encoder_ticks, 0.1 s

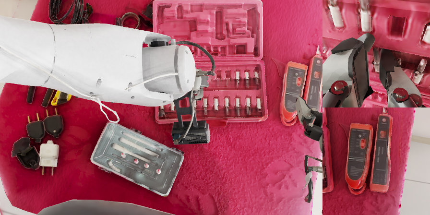R joints -90 -80 92 -127 -77 -4 64, 450 -230 163, 80 15 -59, 18 -98 0, 121. L joints -6 -78 36 -81 93 -37 -4, 443 21 22, 21 -21 -95, -30 92 -26, 4. Camera 197 8 956, 19 6 -98, 29 -96 0
1023,1141,3090,599,1174,2001,2775,121,1983,1165,2454,1127,3102,1632,2003,4

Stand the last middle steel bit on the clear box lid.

1023,1141,3090,599,1174,2001,2775,121,1969,1174,2447,1114,3093,1624,2004,0
